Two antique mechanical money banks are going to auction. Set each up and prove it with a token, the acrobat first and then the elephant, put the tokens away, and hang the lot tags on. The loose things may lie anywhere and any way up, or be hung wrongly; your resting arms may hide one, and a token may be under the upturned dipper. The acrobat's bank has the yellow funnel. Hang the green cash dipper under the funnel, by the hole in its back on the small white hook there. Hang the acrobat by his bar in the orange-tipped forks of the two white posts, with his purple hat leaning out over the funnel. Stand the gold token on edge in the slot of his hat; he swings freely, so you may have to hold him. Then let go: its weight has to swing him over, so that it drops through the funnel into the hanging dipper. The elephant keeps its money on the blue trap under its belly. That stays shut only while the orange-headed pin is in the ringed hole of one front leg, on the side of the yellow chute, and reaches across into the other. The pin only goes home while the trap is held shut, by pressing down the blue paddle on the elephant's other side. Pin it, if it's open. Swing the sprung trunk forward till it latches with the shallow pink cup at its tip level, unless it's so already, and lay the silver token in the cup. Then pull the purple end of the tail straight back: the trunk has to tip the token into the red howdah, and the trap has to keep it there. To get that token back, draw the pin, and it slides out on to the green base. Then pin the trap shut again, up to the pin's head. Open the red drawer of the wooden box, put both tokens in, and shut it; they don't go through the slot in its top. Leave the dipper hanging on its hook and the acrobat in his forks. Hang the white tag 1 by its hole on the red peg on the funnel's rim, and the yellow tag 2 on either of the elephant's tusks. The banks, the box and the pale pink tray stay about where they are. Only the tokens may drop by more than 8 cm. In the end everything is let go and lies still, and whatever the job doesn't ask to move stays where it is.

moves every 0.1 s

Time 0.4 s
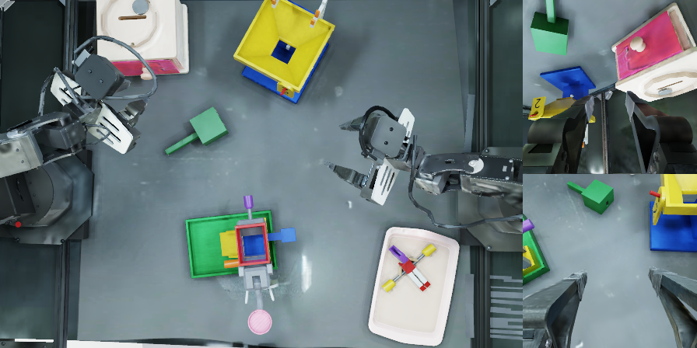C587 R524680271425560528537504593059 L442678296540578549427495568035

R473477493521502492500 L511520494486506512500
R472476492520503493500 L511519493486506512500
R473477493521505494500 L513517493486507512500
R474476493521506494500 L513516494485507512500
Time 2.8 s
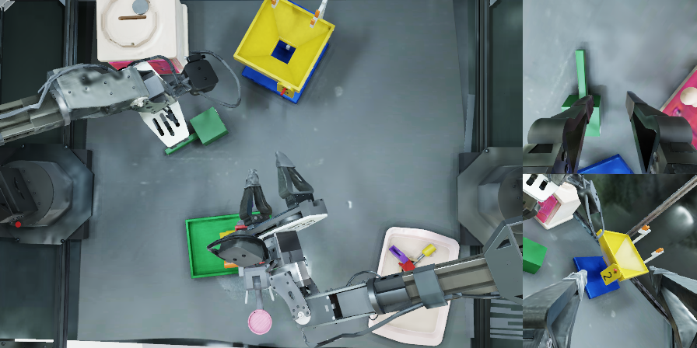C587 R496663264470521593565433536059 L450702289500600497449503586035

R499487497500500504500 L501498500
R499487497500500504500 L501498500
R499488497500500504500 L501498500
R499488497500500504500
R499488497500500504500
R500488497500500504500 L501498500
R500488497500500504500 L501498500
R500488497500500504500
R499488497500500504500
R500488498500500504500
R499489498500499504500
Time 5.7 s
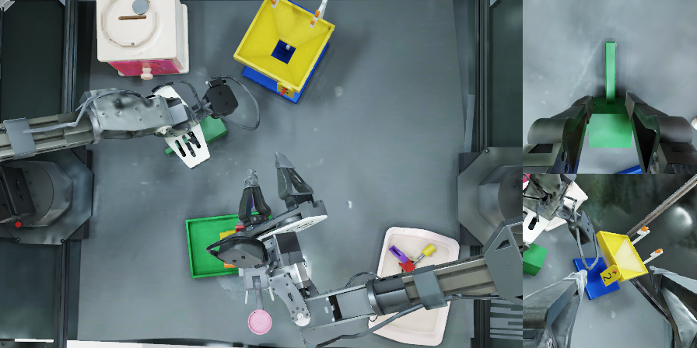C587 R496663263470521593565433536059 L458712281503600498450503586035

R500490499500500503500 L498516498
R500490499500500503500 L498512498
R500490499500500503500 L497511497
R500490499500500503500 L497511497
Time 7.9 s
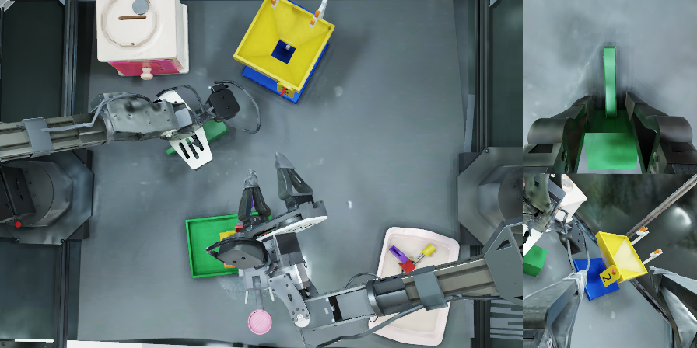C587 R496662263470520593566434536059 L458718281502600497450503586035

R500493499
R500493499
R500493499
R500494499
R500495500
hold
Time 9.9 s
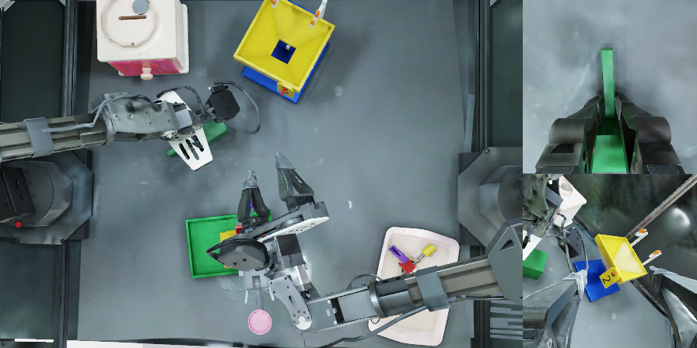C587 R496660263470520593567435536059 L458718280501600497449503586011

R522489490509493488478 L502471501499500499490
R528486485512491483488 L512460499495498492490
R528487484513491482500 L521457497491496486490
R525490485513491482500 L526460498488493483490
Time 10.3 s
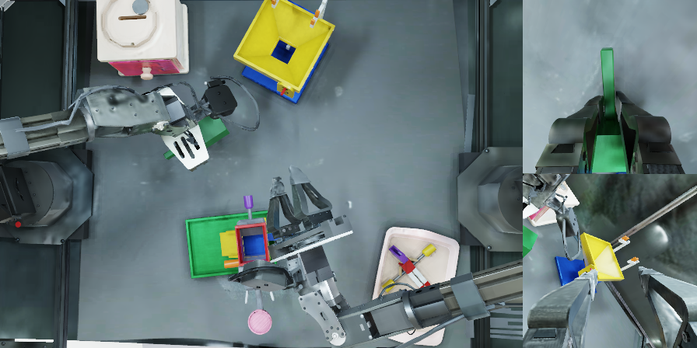C587 R505654258463514592550420532038 L460707278508599489449513585011

R521492487514491482500 L527463498487493482490
R516492487514490481500 L528465497486493481490
R513492488514491481500 L528465497486493481490
R509492488514491482500 L528464497486492481490
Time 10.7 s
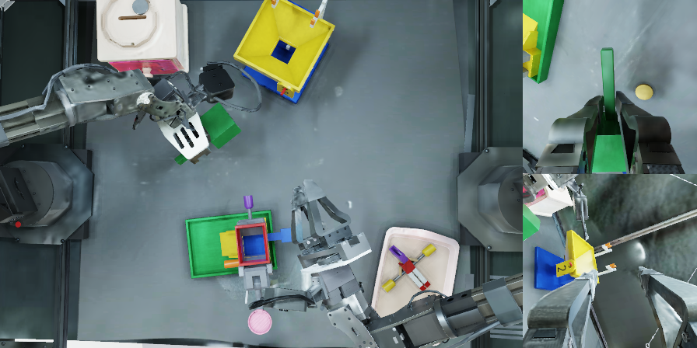C587 R510649254455508589529407523038 L468697275528592473448538576011

R505493488514491482500 L529463497486492481490
R500495487514491482500 L529463497486492480490
R495497487514491482500 L529463498486493480490
R491499486514491482500 L528463497486493480490
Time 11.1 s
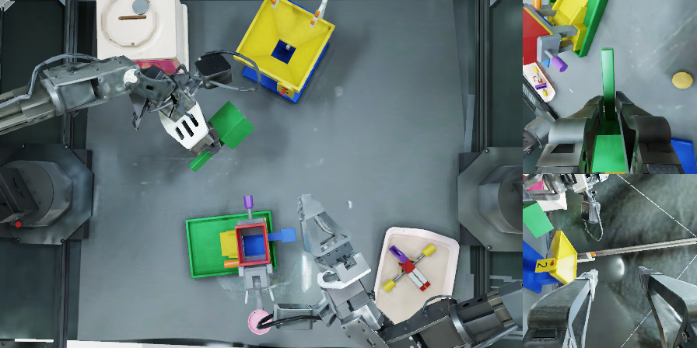C587 R510645250447504585507401509038 L476687273548578461452561563011

R489500487514491482500 L528463497486492481490
R491506490509494488500 L528462498486492481490
R494511494504497494500 L527462497485493481490
R496515495502499497500 L526462498485493480490
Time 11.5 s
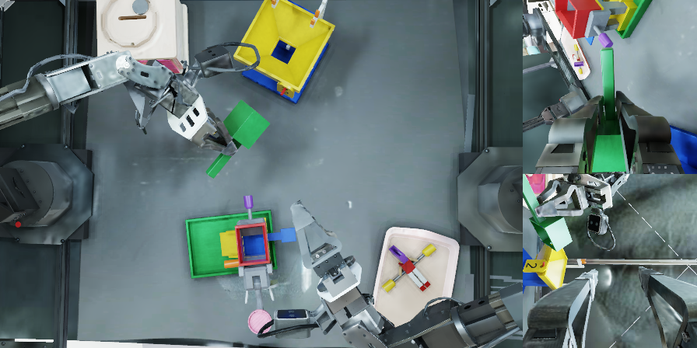C587 R507644248442503581496400501038 L485676270566559453463580548011

R495519495502499497500 L526464498486493481490
R496517496502499497500 L525466498485492481490
R497514496502499497500 L524468496485493482490
R499512497502500497500 L524469496484493482490
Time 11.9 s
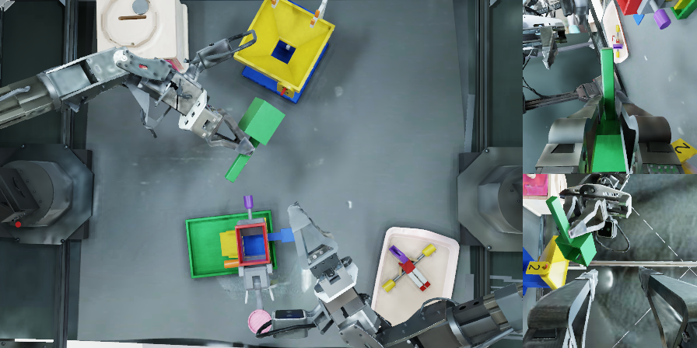C587 R507646247442503581496400501038 L493664269580534452479593531011

R499512497502500497500 L524469495484493483490
R499511498 L516479495489496488490
R499511498 L514481495491497489490
R499511498 L514481495491497489490
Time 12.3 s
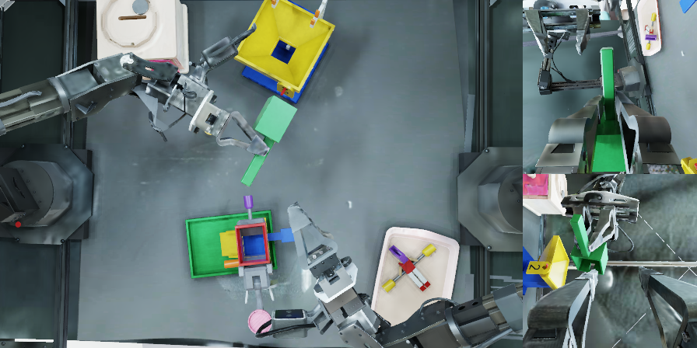C587 R507646247442503581496400500038 L499657268587515453491598516011

R499511498 L514481495491496489490
R499511498 L510487496494498492490
R499511498 L508489497495498493490
R500508498 L507489498495498493490
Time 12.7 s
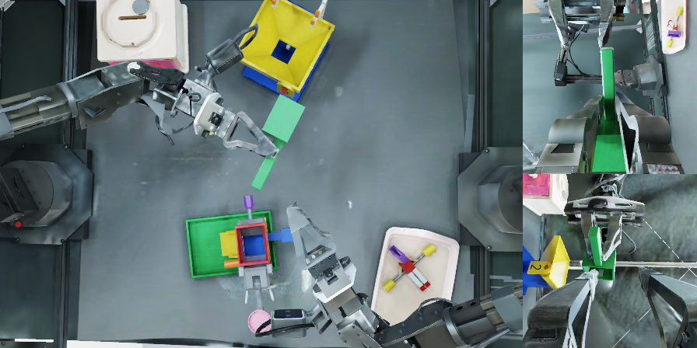C587 R506647247442503581495400500038 L502652267589504455500600509011

R500507498 L507488498495498494490
R500507498 L507490497496499494490
R500507499 L507490497497499494490
R500507499 L506490497497499494490
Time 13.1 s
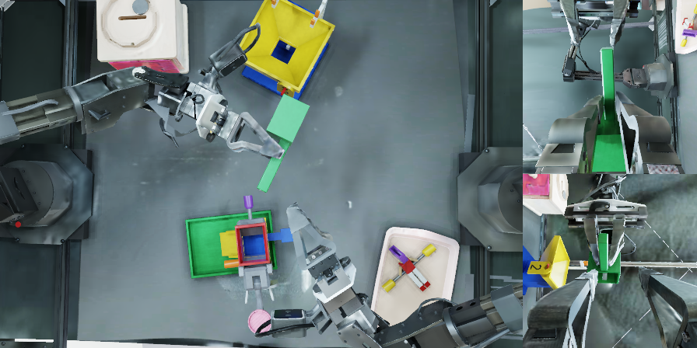C587 R506647247442503581495400500038 L504650266590497457505600503011

R500507499 L506489498497499494490
R500507499 L505491498498499495490
R500507499 L503494499499499497490
R500505499 L502495499
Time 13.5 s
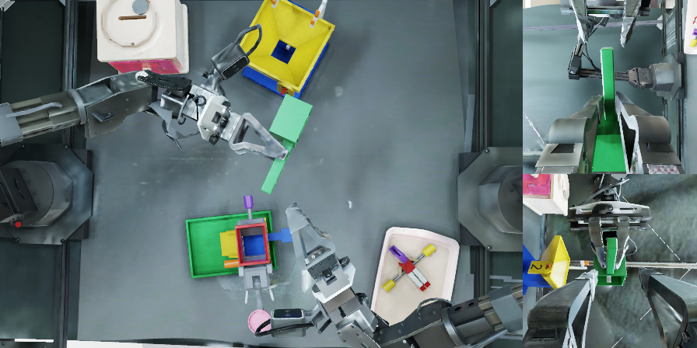C587 R506648247442503581494400499038 L505648265590493458508600501011

R500504499 L502496500
R501502500 L502497500
L501496500
L501496499
L501496499
L501496499
L501496499
L501497500
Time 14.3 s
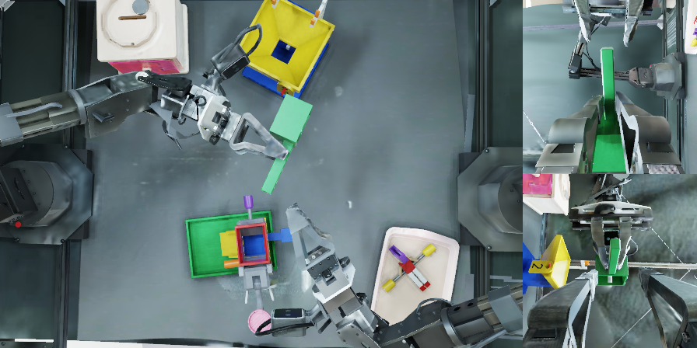C587 R506649247442503581493400499038 L505648265591493458508600501011

L501497500
L501497500
L501497500
L500498500
L500498500
L501498500
L501497500
L501497500
L500498500
L500498500
L500498500
L501497501
hold
R493500508499499502500 L500499500
R488500515498499503500 L500500500
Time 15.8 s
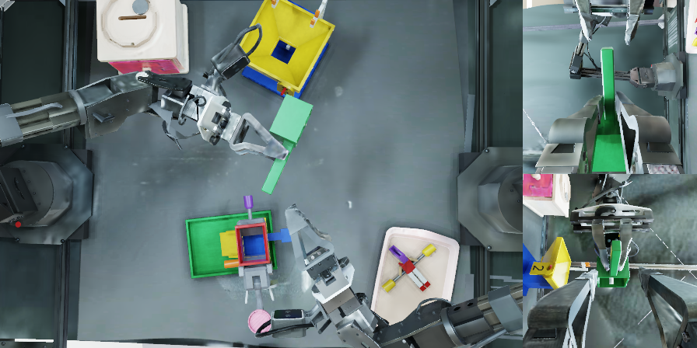C587 R505649247440503580495400500038 L505648265590492458509600501011

R488500518498500503500
R490500520
R491500517
R491500514
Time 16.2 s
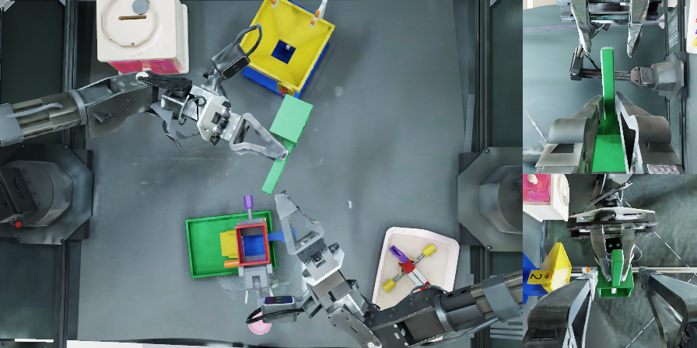C587 R502649252440503580496400501038 L506648265590492458509600501011

R494500510
R494500510
R494500509
R494500511
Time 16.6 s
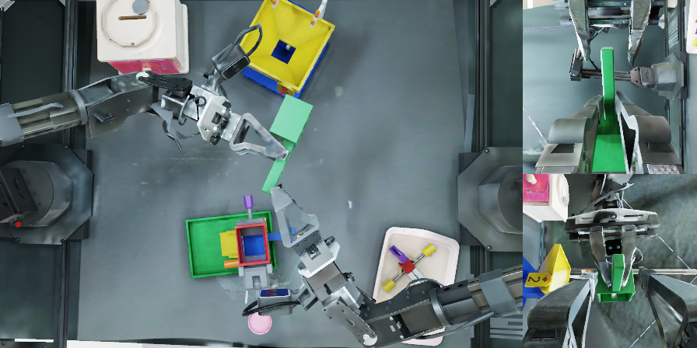C587 R501649254440503580496400501038 L506648265590492458509600501011

R493500511
R493500511
R494499508
R496498506
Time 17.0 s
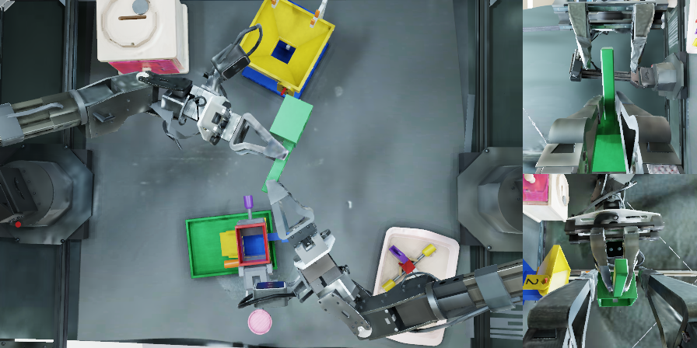C587 R499650256440503580496400501038 L506648265590492458509600501011

R497498504
R497498503
R497498503
R498498503
R498498504
R498498504
R498499504
R498499504
R498498504
R498498504
R498498504
R498499504
R498498504
R498499503
R498499502
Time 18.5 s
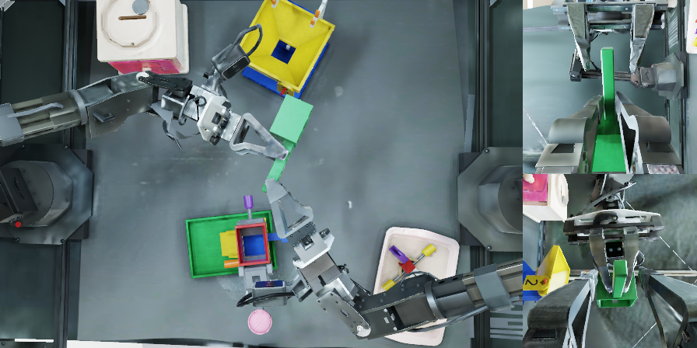C587 R499650257440503580496400501038 L506648265590492458509600501011

R498499502
R498498502
R498500502
R498500502
R498499502
R499499502
R499499502
R499499502
R499499502
R499499503
R499499502
R499499502
R499499502
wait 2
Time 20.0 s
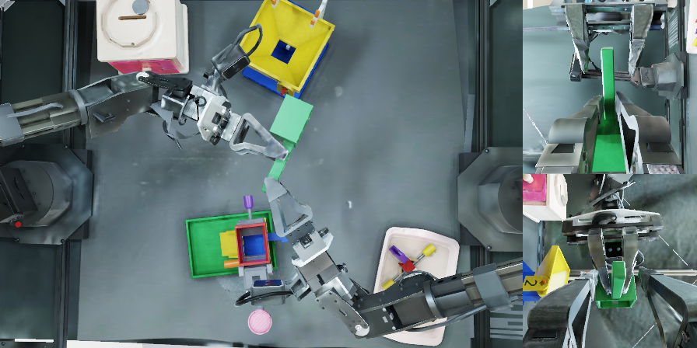C587 R499649257441503580496400501038 L506648265590492458509600501011

hold
hold
R500501500500500501462
R499500499500500501462
R500500500500500500477
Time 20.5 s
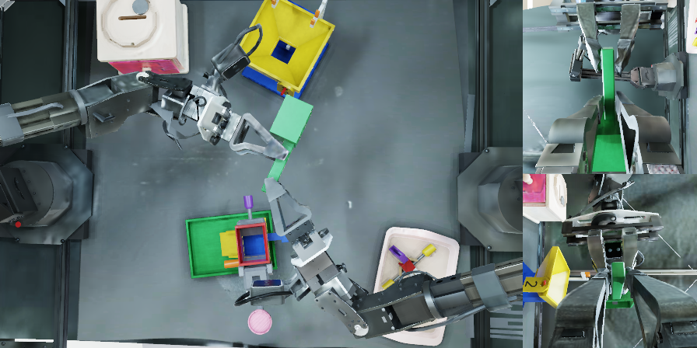C587 R499649257441503580497400501011 L506648265590492458509600501011

R500500501500500500489
R500500500500500500490
R500500500500500500490
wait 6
L500500500500500500526
L500500500500500500526
L500501500500500501521
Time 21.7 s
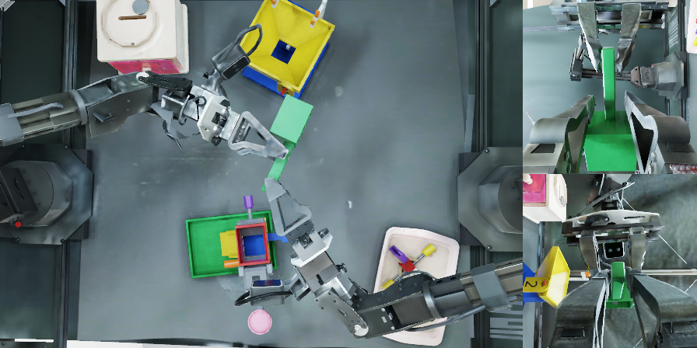C587 R499649257441503580497400501011 L506648265590492458509600501034

hold
hold
hold
hold
hold
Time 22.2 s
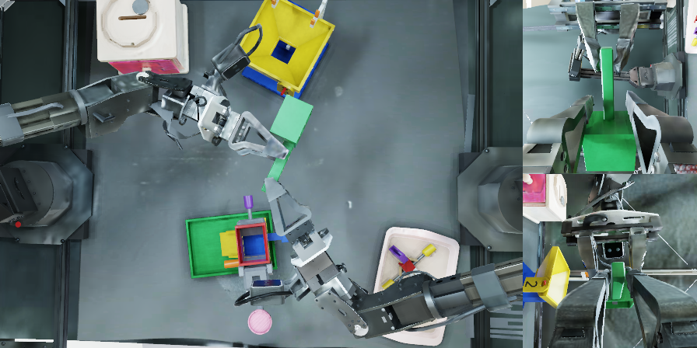C587 R499649257441503580497400501011 L506648265590493458508600501036

hold
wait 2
R498507501495500495490 L486500506
R496514502491500491490 L473501512
R497513503491500491490 L471502514
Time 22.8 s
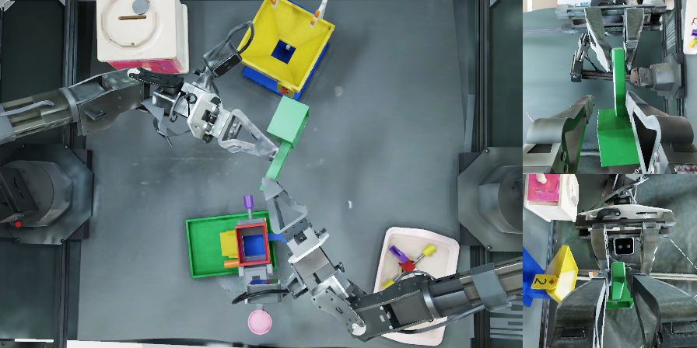C587 R498653257441511580491401507011 L501648267590493457509600502036

R497513504489500490490 L468499514502502502500
R496515504487500488490 L463496509505505503500
R497509504489500492490 L471497507505504503500
R497510503488500491490 L476493502508507505500
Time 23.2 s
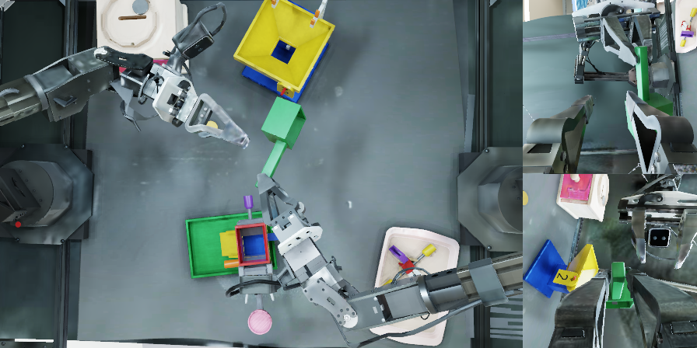C587 R496658258444527578479404518011 L492645270589496454507600506036

R496513504486499489490 L479489495512510508500
R495515503484499487490 L479482494516513509500
R494516504483500487490 L478479495517513508500
R494517503483500487490 L479479495517513508500
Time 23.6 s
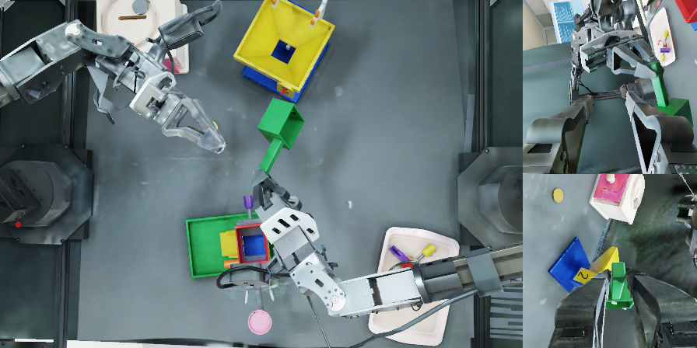C587 R495665260451551570462415536011 L483640267579516441498597523036

R494521502483500486490 L479479495517513508500
R494523502483499485490 L479482494517514508500
R493523501482499485490 L480484493518514507500
R493523502482500485490 L479489493518512507500
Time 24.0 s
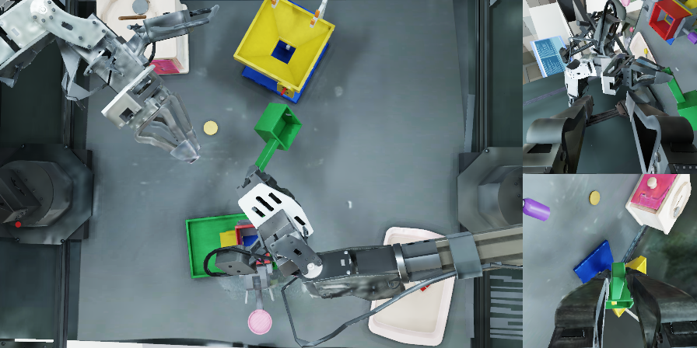C587 R493672261462572558447432551011 L475633264566537434494590544036

R493523502482500486490 L479493492519511507500
R493522501483500486490 L478499491520510507500
R493522500483499485490 L478504491520509507500
R493522500483499485490 L478510492521507506500
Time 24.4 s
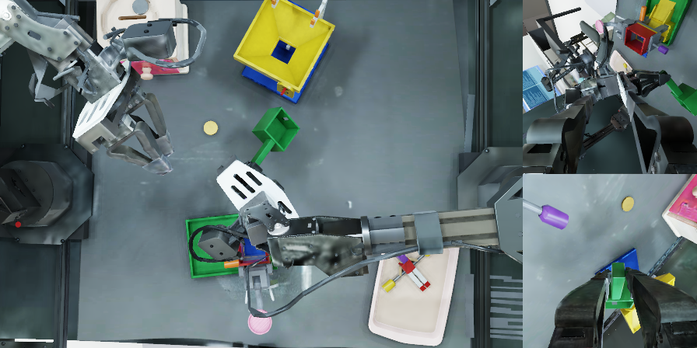C587 R491680262478588542437454562011 L467633261555557439493576565036

R494521501482500485490 L479513494521506506500
R494520500482500486490 L478519494522506504500
R494520500483499486490 L478525494522505504500
R493520501484498485490 L478531495522505503500
